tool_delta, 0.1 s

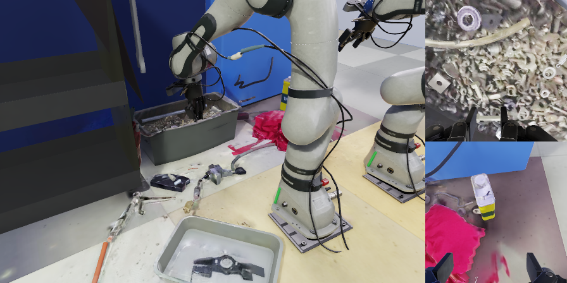R 563 341 1244, -19 88 43, 89 -2 45, 89. L -57 595 1074, 15 99 -8, 43 0 90, 33. Camera 724, 0 54 84, 100 0 0

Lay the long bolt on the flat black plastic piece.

L500500499500500500467
